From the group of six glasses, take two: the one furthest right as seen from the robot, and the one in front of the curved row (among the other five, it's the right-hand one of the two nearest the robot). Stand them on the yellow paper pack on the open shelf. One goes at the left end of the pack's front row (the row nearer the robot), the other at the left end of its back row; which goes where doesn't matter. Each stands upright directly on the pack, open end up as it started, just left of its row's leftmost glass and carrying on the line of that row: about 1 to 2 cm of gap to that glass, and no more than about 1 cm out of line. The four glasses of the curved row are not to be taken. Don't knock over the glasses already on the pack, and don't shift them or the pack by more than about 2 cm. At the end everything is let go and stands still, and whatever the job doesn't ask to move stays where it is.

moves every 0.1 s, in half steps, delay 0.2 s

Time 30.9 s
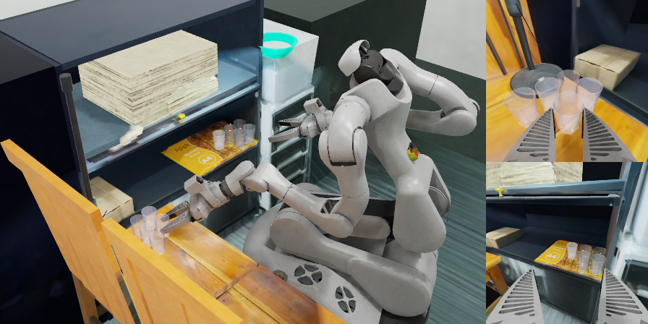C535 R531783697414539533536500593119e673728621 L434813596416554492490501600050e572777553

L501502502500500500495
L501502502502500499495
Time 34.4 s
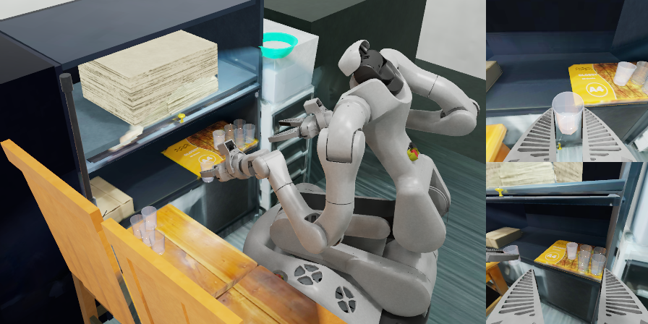C535 R531783697414539533536500593119e673728621 L470803664445554564576500565048e551773536

L531500561500526500500e437480503
L524498555500524500500e439478503
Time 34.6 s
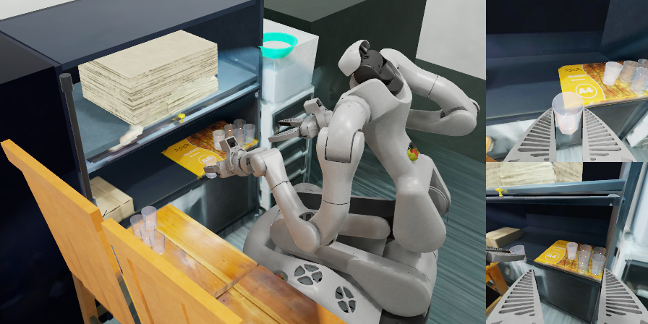C535 R531783697414539533536500593119e673728621 L473803669451554568581500559048e546772537

L514494552499522503500
L522494562501524502500
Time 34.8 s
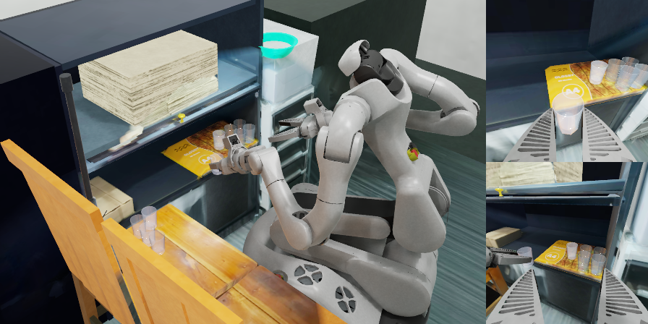C535 R531783697414539533536500593119e673728621 L477804675457555572585499552048e542771538

L524492560501522502500
L517494560501518502500
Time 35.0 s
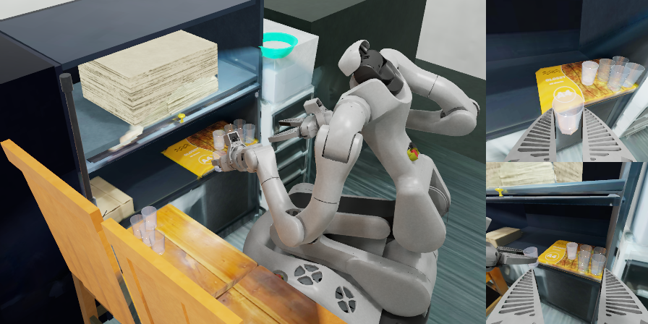C535 R531783697414539533536500593119e673728621 L481804682464555575590499543048e535768539

L516494567501518502500
L515494570501516502500
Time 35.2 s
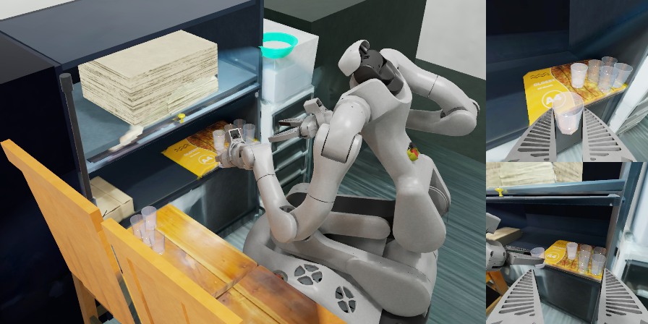C535 R531783697414539533536500593119e673728621 L483804686469555578593500538048e531767541

L506492564501510504500
L501494556501506502500
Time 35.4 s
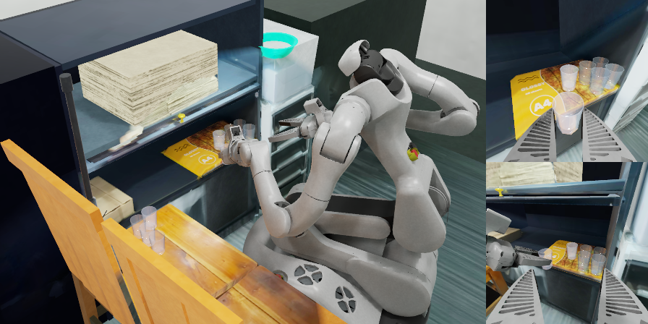C535 R531783697414539533536500593119e673728621 L487805694476555580595499530048e526765546

L499496548
L498496539501502502500
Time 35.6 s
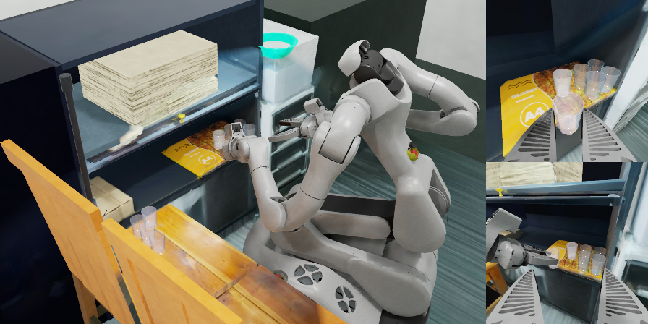C535 R531783697414539533536500593119e673728621 L488805700478555581596499527048e524764551

L500496532
L495496519501502502500
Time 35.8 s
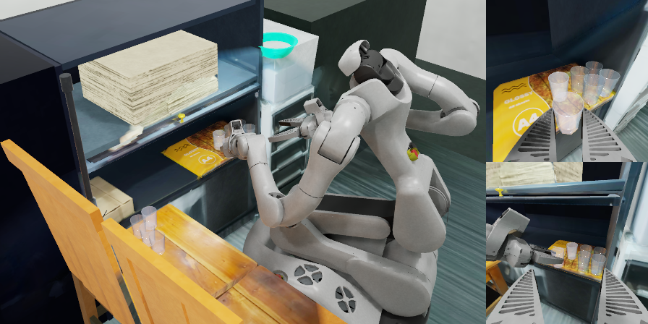C535 R531783697414539533536500593119e673728621 L489805705479555581597499525048e523763555

L496496517
L495498515
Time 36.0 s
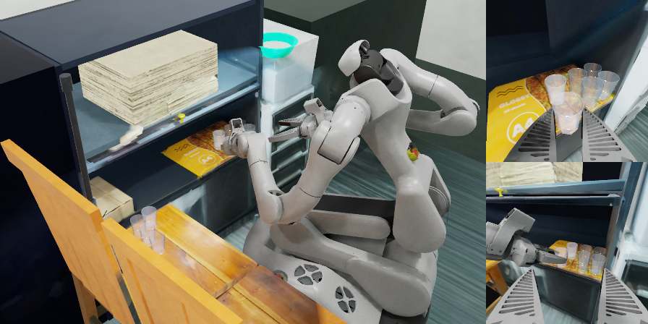C535 R531783697414539533536500593119e673728621 L489805707480555581597499525048e522763557

L498498516
L495498515
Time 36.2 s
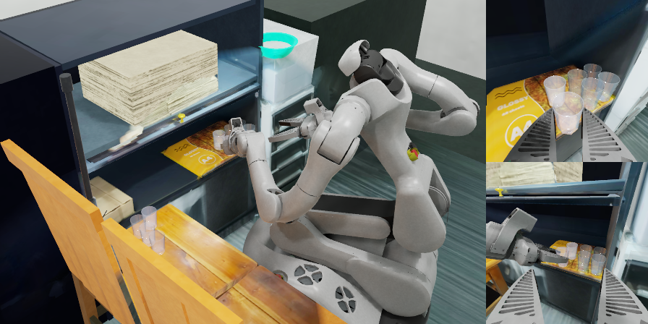C535 R531783697414539533536500593119e673728621 L489805709480555581597499524048e521762558

L494498513
L494498513
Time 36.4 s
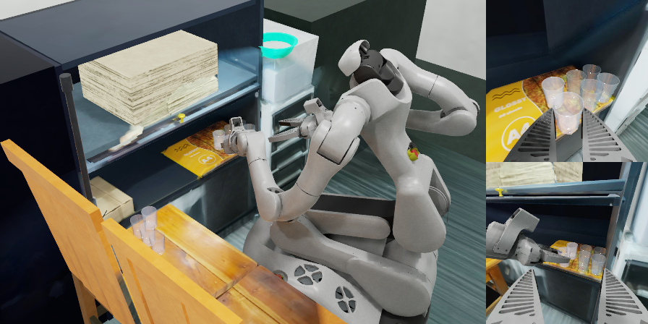C535 R531783697414539533536500593119e673728621 L489805710481555581597499524048e521762559

L494498513
L495498509
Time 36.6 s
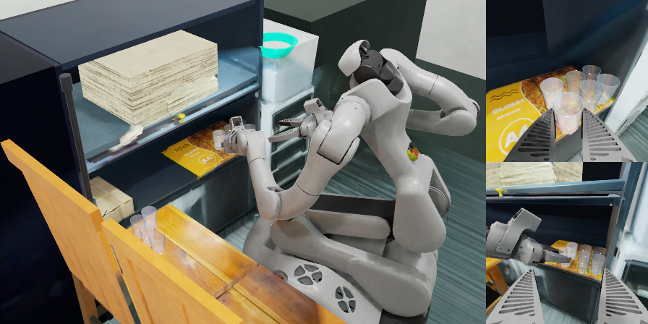C535 R531783697414539533536500593119e673728621 L489805711481555581597499524048e521762560

L494496502
L494496500
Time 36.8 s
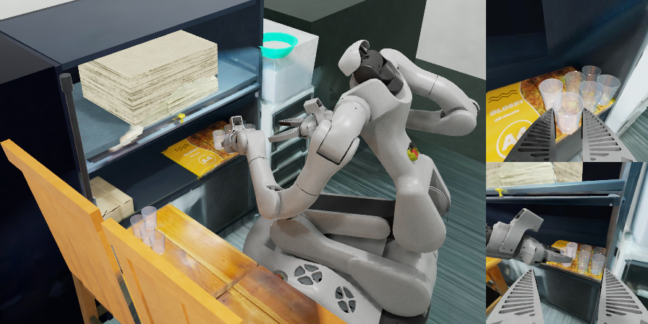C535 R531783697414539533536500593119e673728621 L489805713481555581597499524048e521762561

L494498500
L496498500
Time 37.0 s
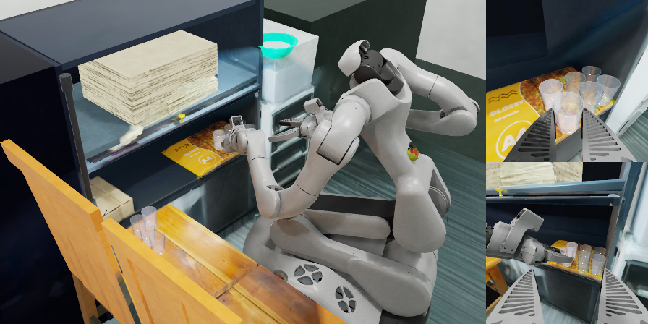C535 R531783697414539533536500593119e673728621 L489805713480555581597499524048e521762562

L496498500
L494498500
L496498500
L496498500
L496498500
L496498500
L496498500
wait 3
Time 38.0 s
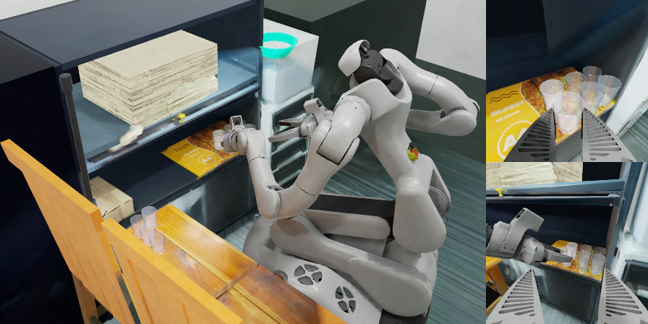C535 R531783697414539533536500593119e673728621 L489805713480555581597500524048e521762562

L499504503
L498508507
L497508510
L497508510
L499506509
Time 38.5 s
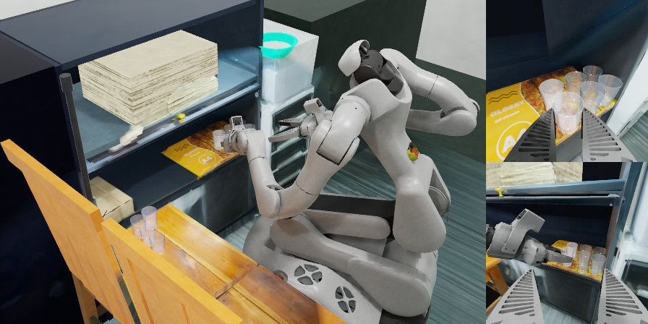C535 R531783697414539533536500593119e673728621 L489806713480555581597500524048e521762562

L500506504
L501504502
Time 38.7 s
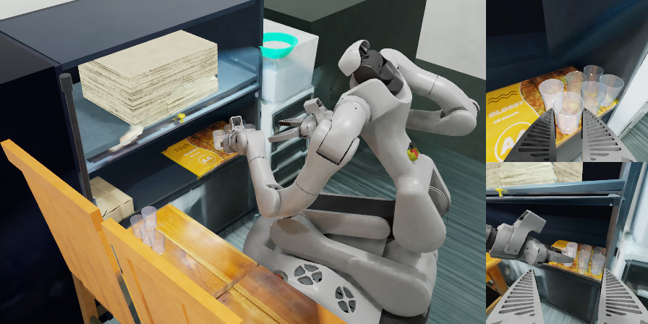C535 R531783697414539533536500593119e673728621 L488807714480555581597500524048e521761563

L500506500
L500506500
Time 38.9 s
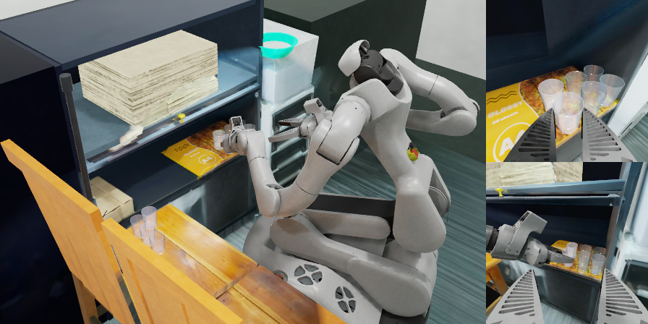C535 R531783697414539533536500593119e673728621 L488807715479555581597500525048e521761563

L500508500
L502508499
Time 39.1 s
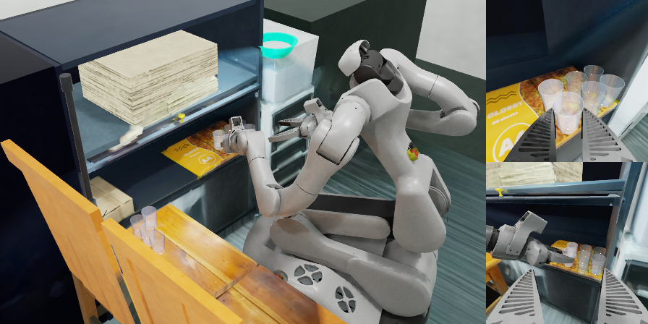C535 R531783697414539533536500593119e673728621 L488807715479554581597500524048e521761563

L502506499500500500514
L502504499500500500509
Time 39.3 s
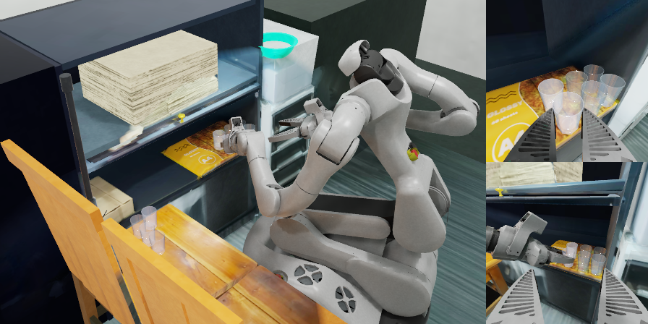C535 R531783697414539533536500593119e673728621 L488808715479554581597500524048e521761563

L502504499
L502504499
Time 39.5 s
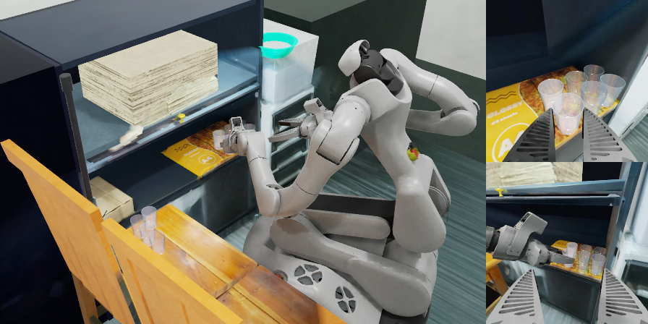C535 R531783697414539533536500593119e673728621 L488807715479554582597500524054e521761563

L502504499
L502504499
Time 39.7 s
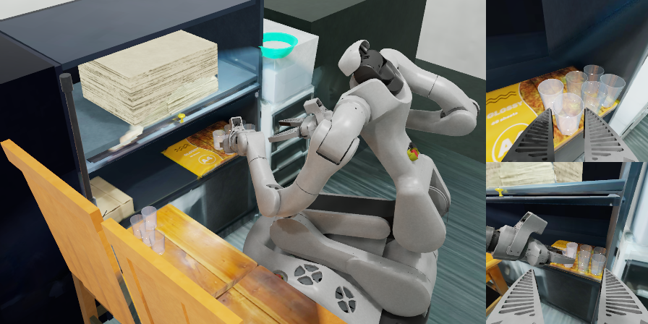C535 R531783697414539533536500593119e673728621 L488807715479554582597500524057e521761563

hold
hold
hold
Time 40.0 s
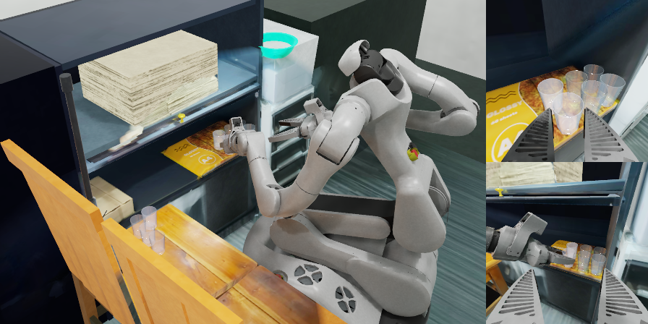C535 R531783697414539533536500593119e673728621 L488808715479554581597500524057e521762563

hold
L503492486
L505482474
L511466451
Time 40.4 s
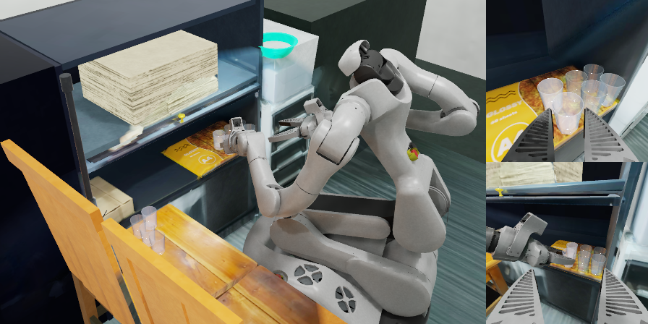C535 R531783697414539533536500593119e673728621 L489808715479554582597500524057e521762563

L519456434
L523454427
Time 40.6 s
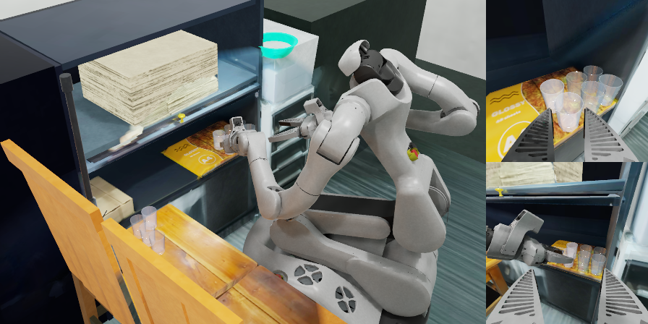C535 R531783697414539533536500593119e673728621 L489806713479554582597501524057e522762561

L524456426
L520468443
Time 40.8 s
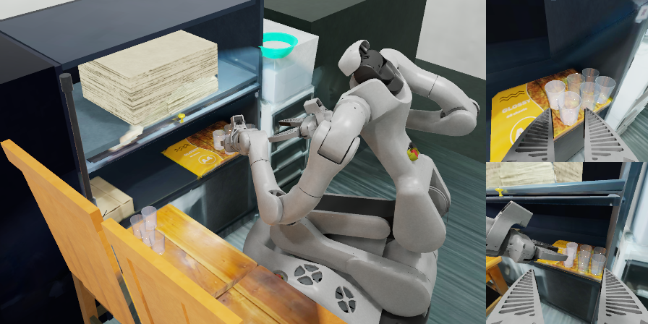C535 R531783697414539533536500593119e673728621 L490799705479553582597501525057e523763555

L518480458
L511492478
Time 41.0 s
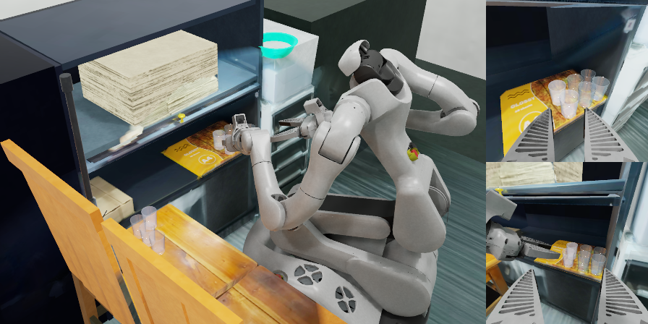C535 R531783697414539533536500593119e673728621 L492794698479554582597501525057e524764550

L506500493
L506502498
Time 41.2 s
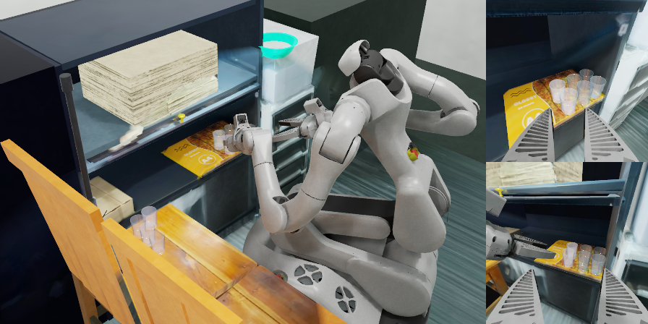C535 R531783697414539533536500593119e673728621 L493793695479554582597501525057e525764548

L506502498
L506500498
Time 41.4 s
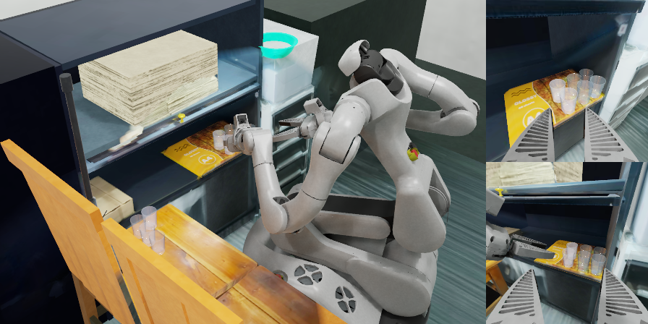C535 R531783697414539533536500593119e673728621 L493792695479554582597501525057e525764547

L504500499
L504500499
L504502499
L504502499
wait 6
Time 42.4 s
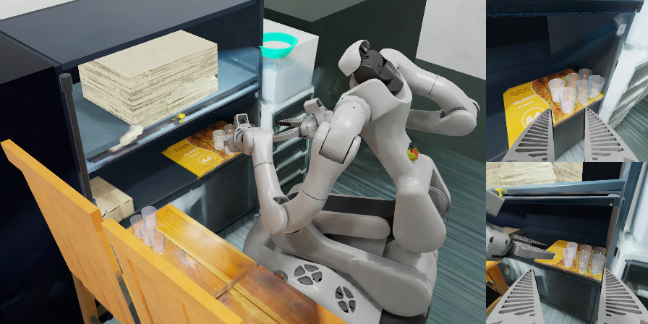C535 R531783697414539533536500593119e673728621 L494793694479554582597500524057e525764547

hold
hold
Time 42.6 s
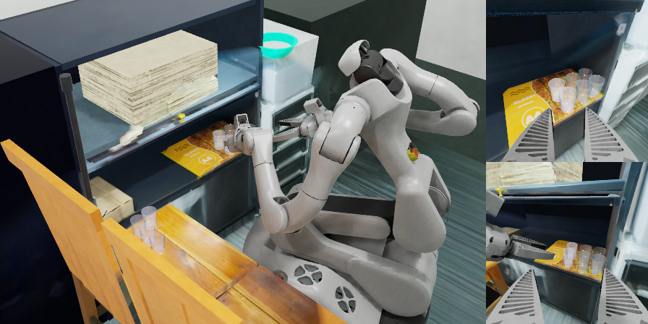C535 R531783697414539533536500593119e673728621 L494793694479554581597500524057e525764547

hold
hold
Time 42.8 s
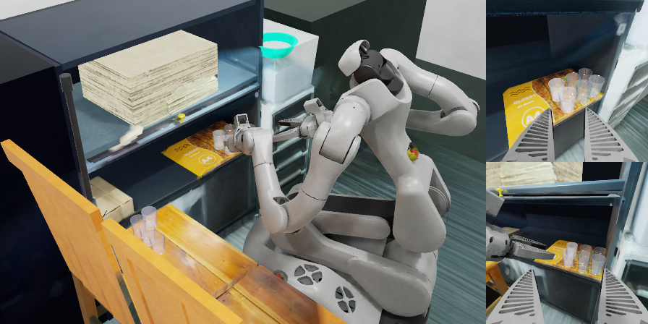C535 R531783697414539533536500593119e673728621 L494793694479554581597500524057e525764547

hold
hold
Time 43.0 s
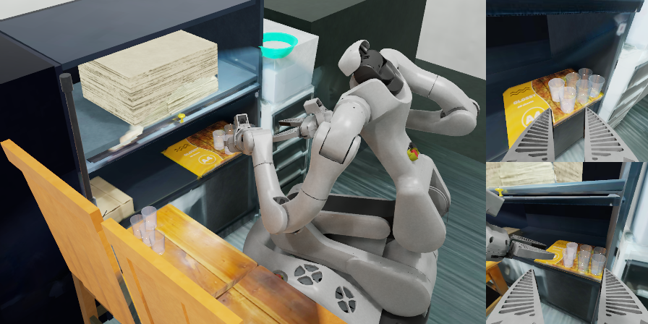C535 R531783697414539533536500593119e673728621 L494793694479554581597500524057e525764547

hold
hold
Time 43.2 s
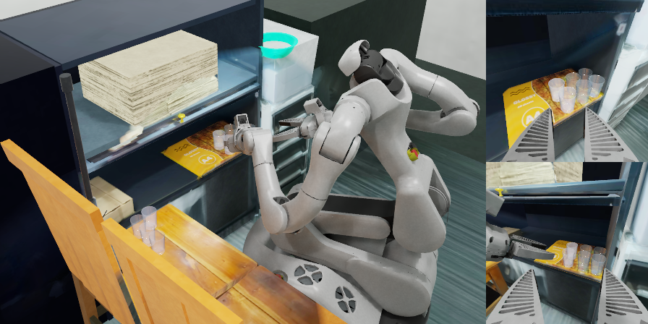C535 R531783697414539533536500593119e673728621 L494793694479554581597500524057e525764547

hold
hold
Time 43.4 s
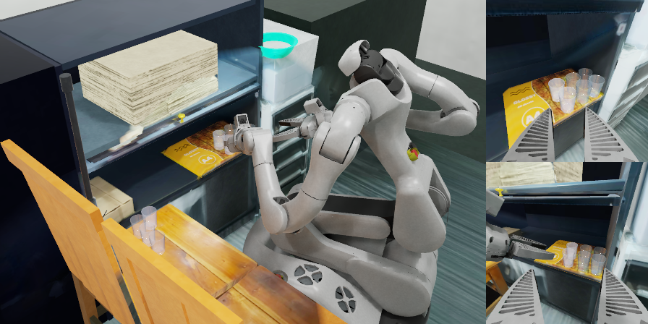C535 R531783697414539533536500593119e673728621 L494793694479554581597500524057e525764547

hold
hold
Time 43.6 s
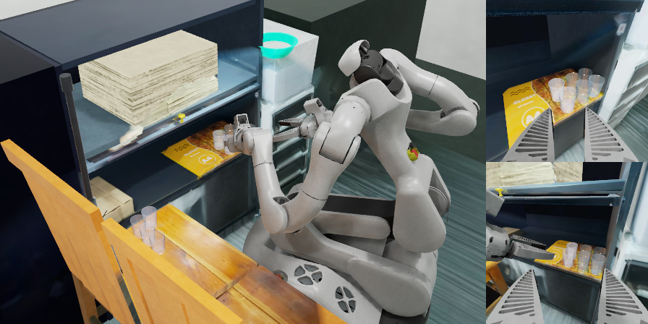C535 R531783697414539533536500593119e673728621 L494793694479554581597500524057e525764547

done
